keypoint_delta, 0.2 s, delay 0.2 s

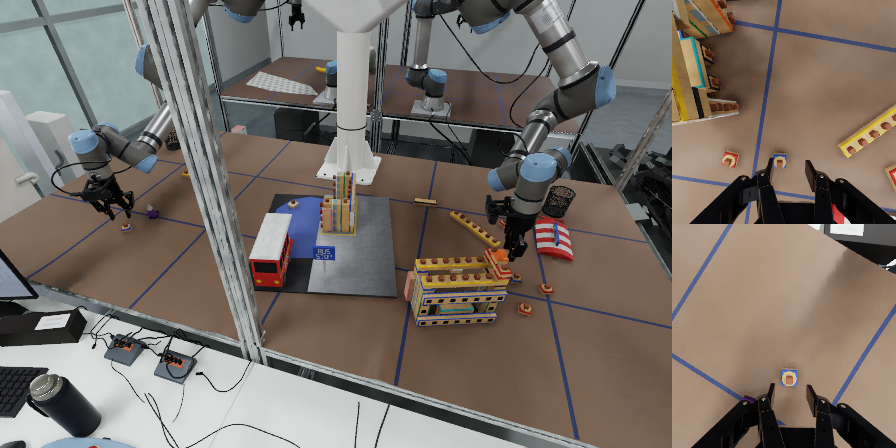R -798 777 1018, 0 100 0, -98 0 -22, 53. L 537 742 784, 5 100 -1, 18 0 98, 53. Camera 842, 0 62 78, 100 0 0

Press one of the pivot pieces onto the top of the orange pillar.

R500501501504500501495500499 L547533477487500497487500506
